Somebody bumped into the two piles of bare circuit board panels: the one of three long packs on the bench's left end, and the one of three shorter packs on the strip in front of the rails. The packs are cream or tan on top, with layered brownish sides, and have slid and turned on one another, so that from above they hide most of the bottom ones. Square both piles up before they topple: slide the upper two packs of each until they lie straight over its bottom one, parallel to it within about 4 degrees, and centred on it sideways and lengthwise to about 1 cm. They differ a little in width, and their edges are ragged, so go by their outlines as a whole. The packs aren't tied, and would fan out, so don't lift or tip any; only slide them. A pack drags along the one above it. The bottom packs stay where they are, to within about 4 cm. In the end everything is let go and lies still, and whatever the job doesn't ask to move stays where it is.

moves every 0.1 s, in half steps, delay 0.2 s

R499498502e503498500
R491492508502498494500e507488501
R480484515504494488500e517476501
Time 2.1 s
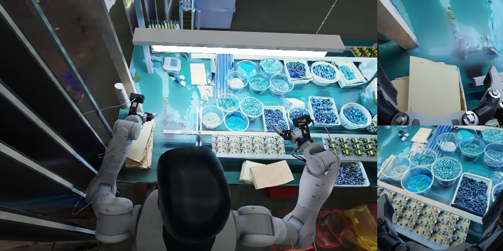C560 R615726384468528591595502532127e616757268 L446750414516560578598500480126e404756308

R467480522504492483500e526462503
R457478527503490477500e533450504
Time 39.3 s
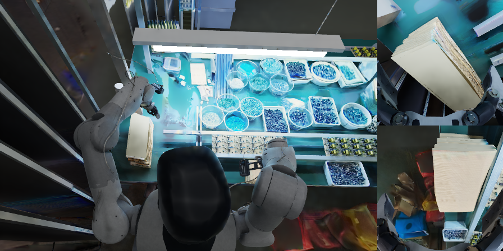C560 R588760330500600500507500600126e557642282 L452750412500599517581509442125e427662331

hold
hold
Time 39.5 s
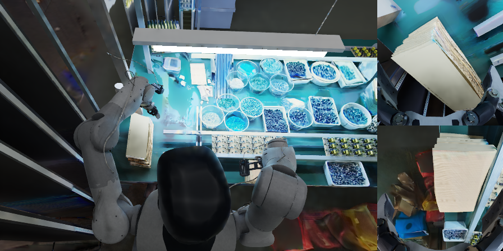C560 R588760330500600500507500600126e557642282 L452750412500599517581509442125e427662331

hold
hold
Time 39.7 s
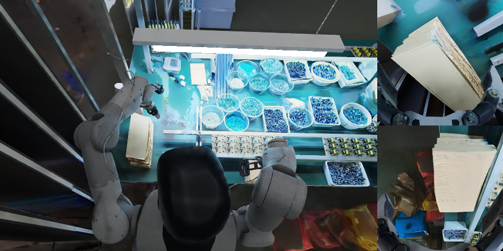C560 R588760330500600500507500600126e557642282 L452750412500599517581509442125e427662331

done
